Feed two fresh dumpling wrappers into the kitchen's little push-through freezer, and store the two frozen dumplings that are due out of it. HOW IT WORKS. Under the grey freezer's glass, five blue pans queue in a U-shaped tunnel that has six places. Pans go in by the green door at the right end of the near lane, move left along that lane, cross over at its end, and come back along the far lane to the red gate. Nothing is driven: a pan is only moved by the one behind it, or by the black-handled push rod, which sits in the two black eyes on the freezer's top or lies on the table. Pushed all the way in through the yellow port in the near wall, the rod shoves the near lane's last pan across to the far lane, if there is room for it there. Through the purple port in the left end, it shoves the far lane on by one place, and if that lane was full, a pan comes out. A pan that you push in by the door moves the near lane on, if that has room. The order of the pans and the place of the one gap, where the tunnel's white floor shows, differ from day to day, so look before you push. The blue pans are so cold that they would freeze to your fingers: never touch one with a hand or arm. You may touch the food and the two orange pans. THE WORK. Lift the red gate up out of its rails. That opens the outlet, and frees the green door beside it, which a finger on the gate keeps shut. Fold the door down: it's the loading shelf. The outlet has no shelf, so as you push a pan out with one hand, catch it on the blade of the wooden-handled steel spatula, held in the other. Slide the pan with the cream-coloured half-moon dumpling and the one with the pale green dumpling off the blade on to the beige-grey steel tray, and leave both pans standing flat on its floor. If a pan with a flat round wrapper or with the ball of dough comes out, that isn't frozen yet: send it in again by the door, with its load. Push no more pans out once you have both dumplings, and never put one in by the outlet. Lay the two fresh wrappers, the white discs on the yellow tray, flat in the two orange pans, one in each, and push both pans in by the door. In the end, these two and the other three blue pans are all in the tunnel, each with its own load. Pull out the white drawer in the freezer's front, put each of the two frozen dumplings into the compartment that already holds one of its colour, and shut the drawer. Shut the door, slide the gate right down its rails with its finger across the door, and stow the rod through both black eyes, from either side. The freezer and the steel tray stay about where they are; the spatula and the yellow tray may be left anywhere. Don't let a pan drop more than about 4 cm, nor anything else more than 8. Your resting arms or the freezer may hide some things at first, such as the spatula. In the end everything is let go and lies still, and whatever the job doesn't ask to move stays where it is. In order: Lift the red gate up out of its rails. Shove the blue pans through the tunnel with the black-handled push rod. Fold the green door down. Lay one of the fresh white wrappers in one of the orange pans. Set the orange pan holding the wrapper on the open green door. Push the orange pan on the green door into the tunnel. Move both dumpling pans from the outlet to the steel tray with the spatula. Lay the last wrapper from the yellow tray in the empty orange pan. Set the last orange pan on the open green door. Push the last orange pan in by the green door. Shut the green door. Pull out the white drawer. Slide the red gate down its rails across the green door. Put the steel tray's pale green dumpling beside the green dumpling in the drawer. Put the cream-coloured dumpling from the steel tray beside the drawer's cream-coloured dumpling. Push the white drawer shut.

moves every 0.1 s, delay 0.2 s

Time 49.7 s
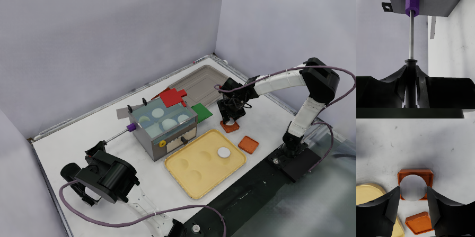C550 R564720433484592537591500541052 L428700385536503593506600494018

R504507498
R504507498
R504507498
R504507498
R504507498
R504506498
R502504499
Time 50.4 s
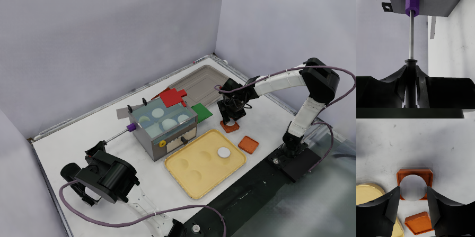C550 R564720433484592536591500541052 L428700385536503593506600494018

R501502500
hold
R501502500
R501502500
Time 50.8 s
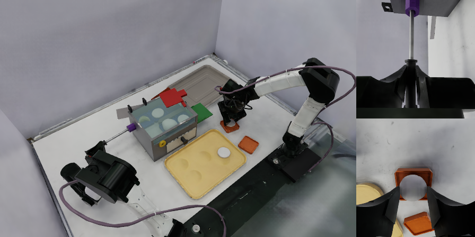C550 R565721432484592536591499541052 L428700385536503593506600494018

R501502500
R501502500
R501502500
R501502499
R501502499
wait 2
R500500500500500500538
R500500500500500500538
